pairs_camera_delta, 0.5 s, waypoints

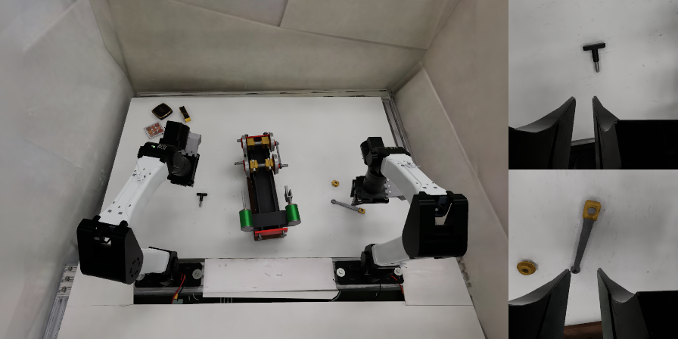R 340 97 967, 15 52 84, -9 85 -51, 30. L -209 40 921, 9 16 98, 98 17 -11, 19. Camera 953, 0 -51 -86

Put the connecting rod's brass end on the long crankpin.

R: position x=+16 y=+12 z=+4 rotation rx=+1.0 ry=+7.0 rz=+14.7 grip=+1 | L: position x=+0 y=+0 z=+0 rotation rx=-0.2 ry=-0.1 rz=+0.2 grip=+1
